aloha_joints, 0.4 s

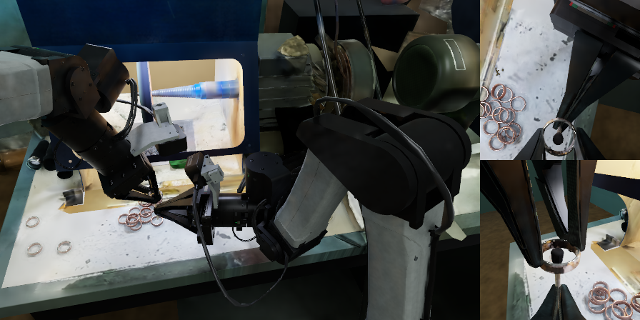R joints 25 113 31 72 -54 -1, 294 35 106, 19 98 -10, 97 -20 -12, 2. L joints -23 95 77 -57 24 44, 300 50 148, 6 -46 -89, -94 -32 10, 22. Camera -78 -2 564, 72 -17 -68, -16 -98 7
[-0.402, 1.658, 1.337, -0.989, 0.411, 0.769, 0.23, 0.429, 1.969, 0.537, 1.262, -0.945, -0.014, 0.02]

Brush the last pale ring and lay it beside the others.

[-0.402, 1.658, 1.337, -0.989, 0.412, 0.769, 0.00, 0.435, 1.966, 0.535, 1.275, -0.962, -0.012, 0.00]
